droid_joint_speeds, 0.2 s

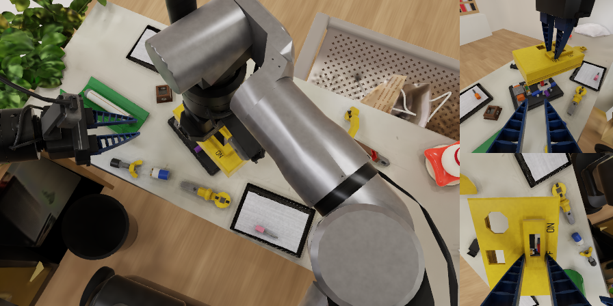R joints -105 -41 81 -74 -103 87 86, 431 -47 159, -1 1 -100, -88 47 1, 28. L joints -31 87 -52 -130 61 -2 83, 378 96 156, 54 -77 -34, -82 -57 0, 23. Camera 228 -157 758, 27 10 -96, 35 -94 0

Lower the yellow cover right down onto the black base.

[0.07, 0.66, -0.17, 0.76, 0.24, 0.12, 0.01, 1.00, 0.00, 0.00, 0.00, 0.00, 0.00, 0.00, 0.00, 0.78]
